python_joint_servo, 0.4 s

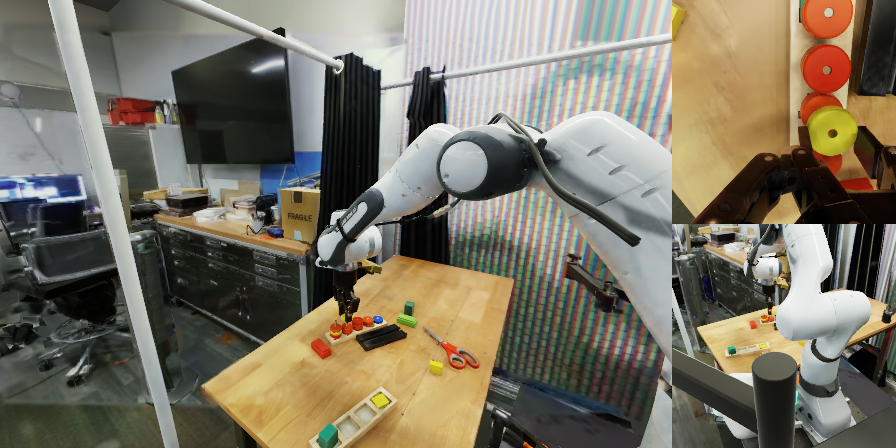R joints -4 40 -5 -95 6 135 -86, 670 -103 74, -1 0 -100, -96 29 1, 35. Camera 134 461 563, 69 -68 -23, -70 -71 -1
arm.servo_j([-0.074, 0.706, -0.093, -1.666, 0.099, 2.350, -1.504])
arm.gripper.move(0.035)

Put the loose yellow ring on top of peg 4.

arm.servo_j([-0.075, 0.717, -0.093, -1.656, 0.099, 2.354, -1.504])
arm.gripper.move(0.000)
